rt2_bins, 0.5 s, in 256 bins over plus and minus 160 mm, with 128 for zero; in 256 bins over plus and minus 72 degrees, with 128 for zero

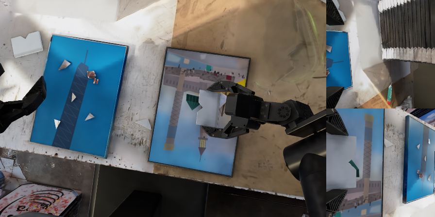R 245 -202 60, 1 72 -70, 100 -2 0, 94. L 267 216 228, 80 -14 -58, -16 -99 2, 103. Camera 188 -178 850, 5 11 -99, 14 -98 -10

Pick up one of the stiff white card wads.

0 138 93 115 128 127 133 122 128 128 128 128 128 128 0
